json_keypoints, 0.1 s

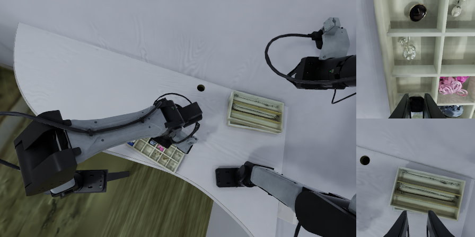R 268 -359 313, 47 -2 -88, -3 -100 1, 19. L 160 -21 45, 0 1 -100, -85 52 1, 14. Camera 43 -16 668, 29 -8 -95, -2 -100 7
{"right": {"points": [212.6, -356.4, 419.4, 269.1, -339.7, 313.0, 267.9, -379.0, 313.5]}, "left": {"points": [160.6, -22.2, 164.7, 145.7, -11.9, 44.9, 174.9, -29.7, 44.6]}}

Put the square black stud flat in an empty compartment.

{"right": {"points": [212.4, -356.2, 419.3, 268.8, -339.6, 312.9, 267.6, -379.0, 313.4]}, "left": {"points": [160.4, -24.0, 166.8, 147.2, -15.8, 46.9, 172.8, -31.6, 46.8]}}
